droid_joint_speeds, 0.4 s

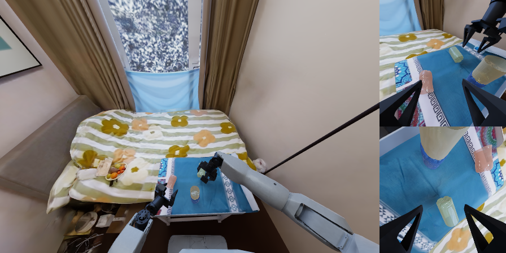R joints -28 -33 57 91 36 16 71, 474 -34 133, -9 34 -94, 53 81 24, 88. L joints -34 27 -7 -112 17 7 14, 382 184 157, 78 -49 -40, -50 -86 8, 84. Torso joints -192. Base. Head 0 43. Camera 157 61 904, 73 1 -68, 1 -100 0

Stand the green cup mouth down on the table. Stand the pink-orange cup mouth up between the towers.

[-0.25, 0.08, 0.36, 0.11, 0.86, -0.08, 0.10, 0.02, 0.04, -0.22, -0.03, -0.04, -0.17, 0.42, -0.47, 0.05, 0.000, 0.000, 0.000, 0.000, 0.00, 0.00]
